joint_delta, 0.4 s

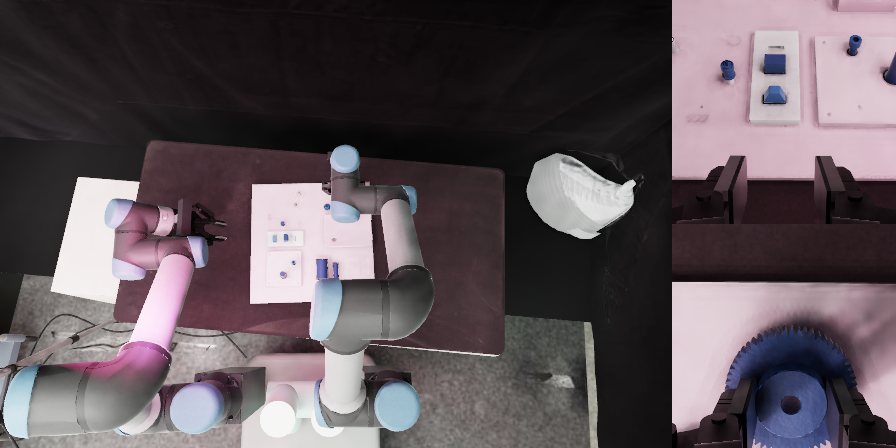R joints -181 -60 100 -130 -90 -2, 614 -125 38, 0 0 -100, 3 -100 0, 29. L joints -177 -81 121 -128 -135 92, 465 231 157, 1 -71 -71, -100 -2 0, 30. Camera 140 -86 1445, 26 -1 -97, -1 -100 1

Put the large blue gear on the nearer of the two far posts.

R501492495514500501471 L500500500500500500501
